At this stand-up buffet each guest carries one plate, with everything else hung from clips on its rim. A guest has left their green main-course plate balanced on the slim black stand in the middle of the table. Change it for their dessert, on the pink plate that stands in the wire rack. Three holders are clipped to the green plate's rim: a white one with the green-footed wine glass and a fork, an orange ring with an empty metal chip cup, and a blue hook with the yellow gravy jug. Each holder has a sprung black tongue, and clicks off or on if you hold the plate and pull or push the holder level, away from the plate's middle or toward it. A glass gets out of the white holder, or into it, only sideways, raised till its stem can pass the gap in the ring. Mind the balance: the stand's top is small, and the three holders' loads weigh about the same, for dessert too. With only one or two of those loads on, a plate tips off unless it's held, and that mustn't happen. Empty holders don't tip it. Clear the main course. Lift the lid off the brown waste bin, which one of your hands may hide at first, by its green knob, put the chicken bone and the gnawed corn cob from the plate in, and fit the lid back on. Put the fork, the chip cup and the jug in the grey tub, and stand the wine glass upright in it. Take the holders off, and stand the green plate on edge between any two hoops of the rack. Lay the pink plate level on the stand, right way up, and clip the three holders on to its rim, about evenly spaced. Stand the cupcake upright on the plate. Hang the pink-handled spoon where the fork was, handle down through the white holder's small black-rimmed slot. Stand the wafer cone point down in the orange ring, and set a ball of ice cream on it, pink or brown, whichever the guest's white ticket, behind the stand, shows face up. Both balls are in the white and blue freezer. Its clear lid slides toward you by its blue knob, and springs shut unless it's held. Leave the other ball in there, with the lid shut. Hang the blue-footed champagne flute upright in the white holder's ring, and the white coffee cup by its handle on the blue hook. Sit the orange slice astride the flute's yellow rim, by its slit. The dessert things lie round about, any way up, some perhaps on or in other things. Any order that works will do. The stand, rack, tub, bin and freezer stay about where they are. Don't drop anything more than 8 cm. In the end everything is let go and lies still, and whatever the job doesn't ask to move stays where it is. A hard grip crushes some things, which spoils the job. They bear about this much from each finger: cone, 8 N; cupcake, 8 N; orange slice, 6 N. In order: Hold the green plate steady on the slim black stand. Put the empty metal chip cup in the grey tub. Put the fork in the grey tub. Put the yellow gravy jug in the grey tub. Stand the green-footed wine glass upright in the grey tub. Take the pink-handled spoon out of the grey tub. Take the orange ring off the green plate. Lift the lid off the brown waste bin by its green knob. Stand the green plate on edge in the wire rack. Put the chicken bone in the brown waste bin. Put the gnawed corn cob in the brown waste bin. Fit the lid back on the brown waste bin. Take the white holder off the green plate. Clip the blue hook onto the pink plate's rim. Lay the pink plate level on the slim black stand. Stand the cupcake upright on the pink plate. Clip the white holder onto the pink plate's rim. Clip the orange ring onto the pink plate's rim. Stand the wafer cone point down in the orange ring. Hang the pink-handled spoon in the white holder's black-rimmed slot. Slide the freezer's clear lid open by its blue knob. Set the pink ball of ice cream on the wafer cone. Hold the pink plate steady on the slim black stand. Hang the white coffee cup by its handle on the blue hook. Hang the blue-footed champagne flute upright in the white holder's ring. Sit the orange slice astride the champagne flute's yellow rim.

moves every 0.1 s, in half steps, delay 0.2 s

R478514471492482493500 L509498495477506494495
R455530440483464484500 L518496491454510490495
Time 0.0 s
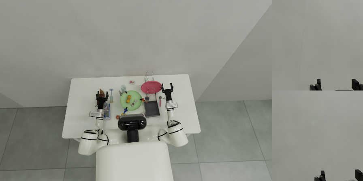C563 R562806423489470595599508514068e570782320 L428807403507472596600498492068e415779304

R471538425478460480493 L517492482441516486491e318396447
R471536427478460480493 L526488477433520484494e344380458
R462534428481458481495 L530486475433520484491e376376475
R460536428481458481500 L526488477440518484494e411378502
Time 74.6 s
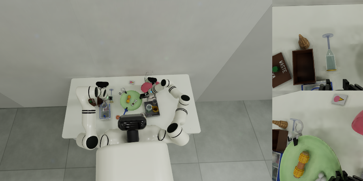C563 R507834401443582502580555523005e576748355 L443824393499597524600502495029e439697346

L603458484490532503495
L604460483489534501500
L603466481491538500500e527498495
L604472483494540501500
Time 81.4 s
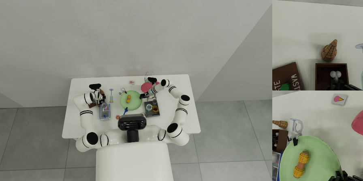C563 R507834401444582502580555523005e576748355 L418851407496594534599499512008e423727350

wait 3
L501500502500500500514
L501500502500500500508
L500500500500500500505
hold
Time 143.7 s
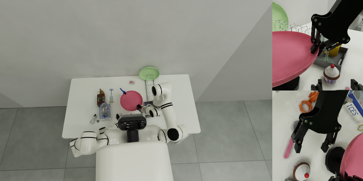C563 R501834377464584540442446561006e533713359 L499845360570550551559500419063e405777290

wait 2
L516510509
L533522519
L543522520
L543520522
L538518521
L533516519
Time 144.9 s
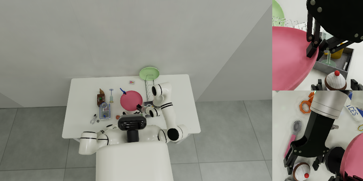C563 R501834377464584540442446561006e533713359 L511854368570550551559500419063e418783297

L513504507502500499495
L504500503502500499495
L499500498499500498495
L497502499500500500495
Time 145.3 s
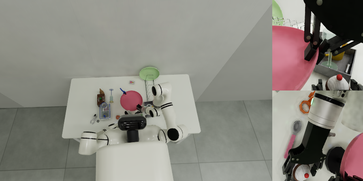C563 R501834377464584540442446561006e533713359 L514855370570549551559500419059e421784299

L497502499500500500495
L499500498500500500495
hold
hold
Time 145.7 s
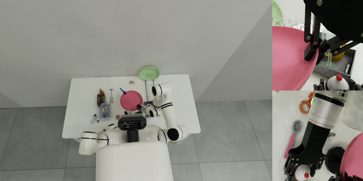C563 R501834377464584540442446561006e533713359 L514855369571549551559500419053e421784298

hold
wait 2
L500500500500500500495
L500500500500500500495
hold
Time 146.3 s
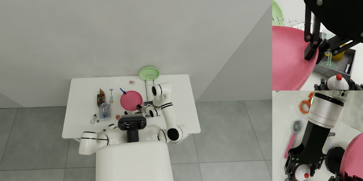C563 R501834377464584540442446561006e533713359 L513855369571549551559500419050e421784298

hold
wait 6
L500482500
L502462499
L500466496499500498500
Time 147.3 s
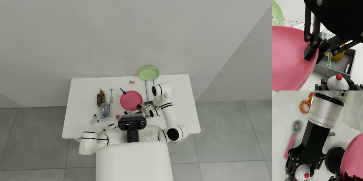C563 R501834377464584540442446561006e533713359 L513854369570549551559500419049e420783298

L498480492499498498500
L495488487498498496500
L500490482499498494500
L493490449495494482500
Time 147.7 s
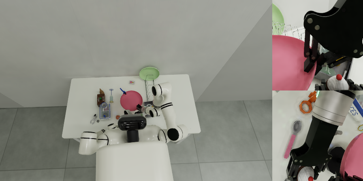C563 R501834377464584540442446561006e533713359 L514848368571548551559498420049e417783295

L494484415490490469500
L484480414487488471500
L477472426483486477500
L466460461480488492500
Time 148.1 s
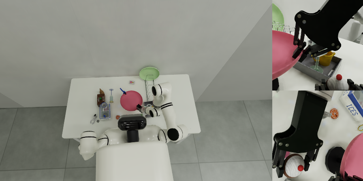C563 R501834377464584540442446561006e533713359 L512845354575539553563484424049e414782283

L458458488476490506500
L446450522472492519500
L438444542468496528500
L437436556470498534500e429432687
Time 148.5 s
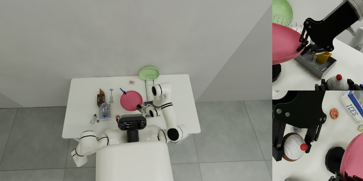C563 R501834377464584540442446561006e533713359 L503836350570550551570471435049e405775284

L433436561470498536500e457404710
L438438571480504535500
L446442578486504530500
L466460590506510515500
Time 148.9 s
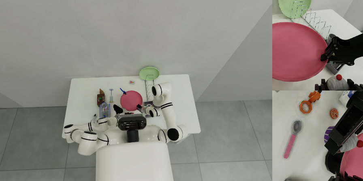C563 R501834377464584540442446561006e533713359 L490824362554575538577474442049e394760313

L481476601524516503500
L497498592536518490500
L511510585545522483500e492520477
L518522572546524480500e504536478
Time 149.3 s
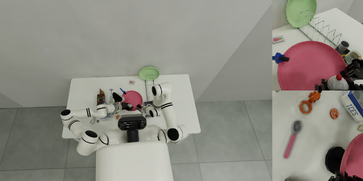C563 R501834377464584540442446561006e533713359 L486819382555572543571487431049e393748326

L524520567548526479500
L517510536526512484500
L509502504506504494500
L506494499
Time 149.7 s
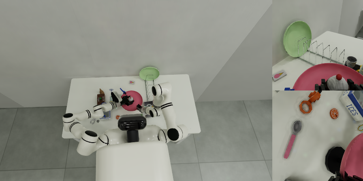C563 R501834377464584540442446561006e533713359 L488823394569551552559501420049e394753323

hold
L502498504
L504498503
hold
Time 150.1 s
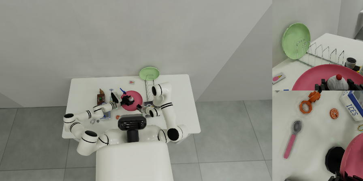C563 R501834377464584540442446561006e533713359 L489823394570550551559501419049e394754323

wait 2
L501502502499500503500
L502506504498500508500
L501518502498500508500
L501524502
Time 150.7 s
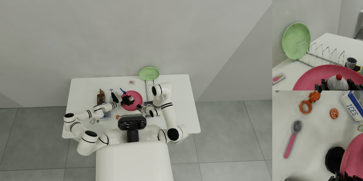C563 R501834377464584540442446561006e533713359 L489823394568552551559502419049e395754324

L498530501
L502526499
L499522498
L499518498
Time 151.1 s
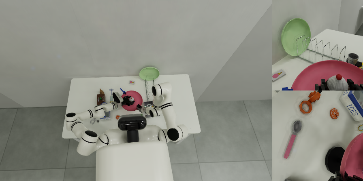C563 R501834377464584540442446561006e533713359 L490828395568553551559503419049e397755325

L497510499
L499504498
hold
hold
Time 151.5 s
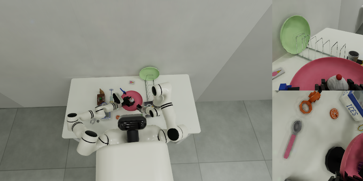C563 R501834377464584540442446561006e533713359 L490830395568553551559502419049e398756325

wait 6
L500500500500500500507
L500500500502500499507
L500500500502500499505
hold
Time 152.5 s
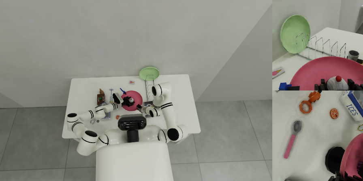C563 R501834377464584540442446561006e533713359 L490830395568553551559503419054e398756325

hold
hold
L486490491
L474480480
L458474472498498501500
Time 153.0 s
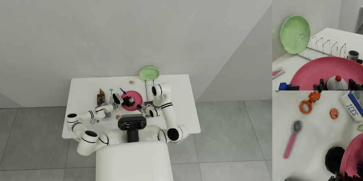C563 R501834377464584540442446561006e533713359 L489829394568553551559502419055e396756323

L451474472496496502500
L443480474490490507500
L439486474483484511500
L421488467478480514494
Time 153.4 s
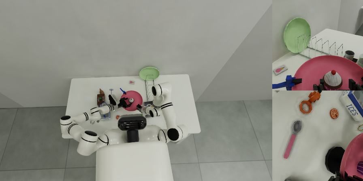C563 R501834377464584540442446561006e533713359 L480824388565556551561501421055e388750318

L404490460474478519494
L394496463475480520500
L395498468478486518500e478392505
L393502468480488517495e488384511
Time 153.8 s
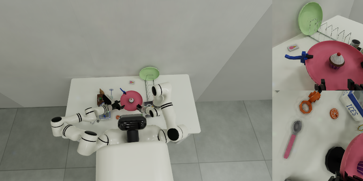C563 R501834377464584540442446561006e533713359 L463822380551571548572494431050e382737314

L394500470483492518495
L396500471483492516500
L396498474483490516500
L394500475482488517494
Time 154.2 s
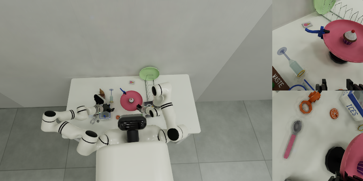C563 R501834377464584540442446561006e533713359 L441823373539583540578493438045e383715318

L397500477482488517494
L401502480481486519500
L407508474479488520500e566462547
L408516467476488524495e566484549
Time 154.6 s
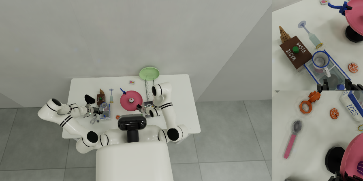C563 R501834377464584540442446561006e533713359 L419825366524592530586494449040e395698327

L405524462472486528495
L450514479483492516500
L491504496496504505500e511502508
hold
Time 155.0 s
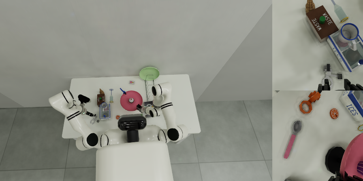C563 R501834377464584540442446561006e533713359 L402828360507598516591500459035e406695336

hold
hold
hold
hold
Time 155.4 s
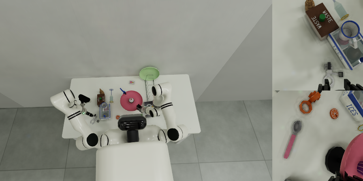C563 R501834377464584540442446561006e533713359 L402828360507599515591500458035e407697337

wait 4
L505526504
L506552508
L509564504
L508564502
L508558502
L506552503
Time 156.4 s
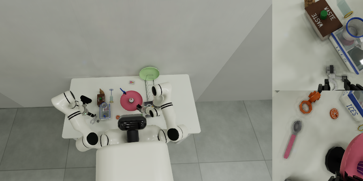C563 R501834377464584540442446561006e533713359 L403840362507598516591500458035e404705339

L506546503
L507544501
L504536500
L504528500
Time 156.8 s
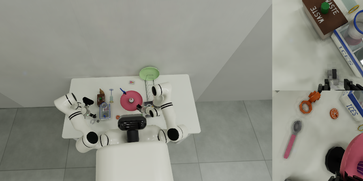C563 R501834377464584540442446561006e533713359 L404849363507598516591500458035e403714341

L504516500
L504506500
L502502499499498498465
L502500499499498498465
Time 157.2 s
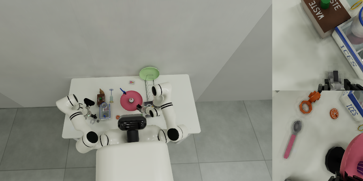C563 R501834377464584540442446561006e533713359 L404853364507599516591500458035e403718342

L503500501500500500479
L503500501500502500489
L502500499500500500490
L502500499500500500490
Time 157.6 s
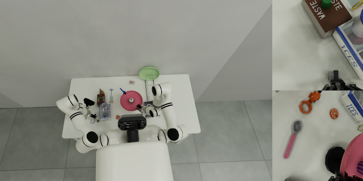C563 R501834377464584540442446561006e533713359 L404853364507599516591500458011e404718342

hold
hold
hold
hold
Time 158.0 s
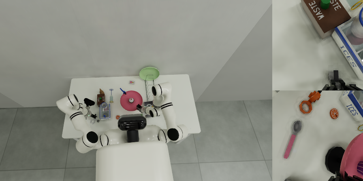C563 R501834377464584540442446561006e533713359 L405853364507599516591500458011e404717342

L499480498
L502460499
L504454503
L512460501502502499490
L528442492505504497490
L541420487509506495490
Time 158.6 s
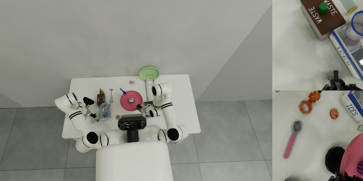C563 R501834377464584540442446561006e533713359 L406845362508599515591499458012e403709339

L560416489509504495490
L569424489508502498490
L589444489502500499490
L596462490e538474516
